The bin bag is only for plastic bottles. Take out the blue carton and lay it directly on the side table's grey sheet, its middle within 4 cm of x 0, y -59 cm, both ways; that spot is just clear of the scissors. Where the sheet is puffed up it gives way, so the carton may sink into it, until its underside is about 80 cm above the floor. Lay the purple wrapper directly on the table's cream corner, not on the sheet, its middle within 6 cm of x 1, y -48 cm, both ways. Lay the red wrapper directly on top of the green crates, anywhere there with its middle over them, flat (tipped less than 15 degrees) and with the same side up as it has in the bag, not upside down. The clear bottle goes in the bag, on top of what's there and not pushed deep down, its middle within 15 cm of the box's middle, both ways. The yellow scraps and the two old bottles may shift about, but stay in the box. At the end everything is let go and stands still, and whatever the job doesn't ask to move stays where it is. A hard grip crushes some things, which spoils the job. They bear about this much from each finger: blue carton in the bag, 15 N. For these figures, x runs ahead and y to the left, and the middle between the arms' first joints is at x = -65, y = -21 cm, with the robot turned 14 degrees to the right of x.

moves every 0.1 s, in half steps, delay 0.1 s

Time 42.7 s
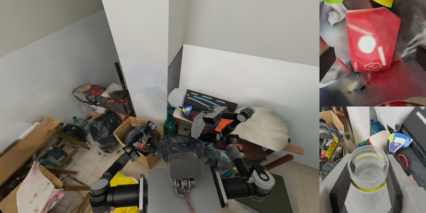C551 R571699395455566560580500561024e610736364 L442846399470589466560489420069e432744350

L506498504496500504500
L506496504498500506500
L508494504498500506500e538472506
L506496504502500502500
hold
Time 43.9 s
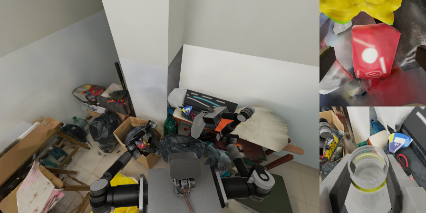C551 R571699395455566560580500561024e610736364 L444848401479593469561488422069e432744350

L483530487505494486500
L490528491
L497528490
L497526490
L498516494
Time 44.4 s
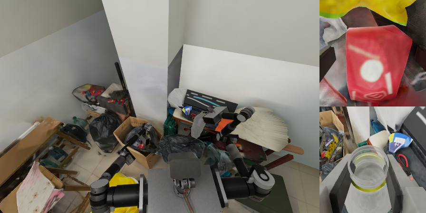C551 R571699395455566560580500561024e610736364 L442855399485595471563486424069e418754345

L500504498500500500495
L500500498500500500495
L498500498500500500494
L500502498500500500494
L500502498500500500494
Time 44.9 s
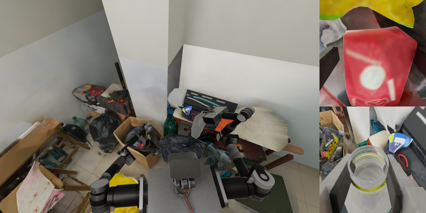C551 R571699395455566560580500561024e610736364 L442855399485595471563487423062e418754344

L498500500500500500494
L500500500500500500494
L500500498500500500494
L500500498500500500494
L502500498500498500494
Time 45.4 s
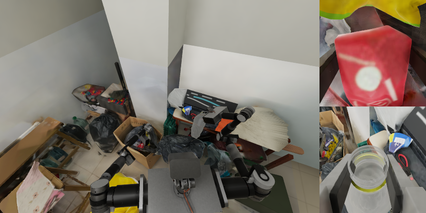C551 R571699395455566560580500561024e610736364 L441856400485595472562487423054e418754344

L502500498500498500494
L500500498498500500494
L500500498498500500494
L504500498500498500494
L502500498500498500495
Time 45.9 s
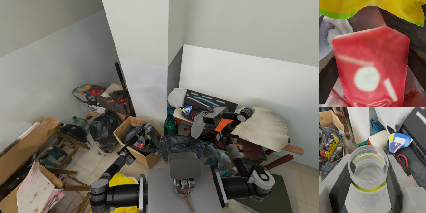C551 R571699395455566560580500561024e610736364 L441856400485595472562487422050e418754344

L502500498500498500507
L502490502
L502478506
L501474510
L500500500500500500500
